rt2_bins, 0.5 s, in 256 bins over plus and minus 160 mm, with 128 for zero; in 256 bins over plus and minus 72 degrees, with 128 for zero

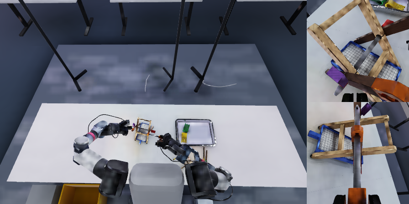R 317 -33 178, 60 62 -50, 74 -19 65, 22. L 410 217 150, 29 -77 -57, -94 -34 0, 0. Camera -103 4 1400, 53 2 -85, 2 -100 -1

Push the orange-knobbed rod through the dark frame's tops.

0 132 143 128 128 128 128 255 128 128 128 128 128 128 255
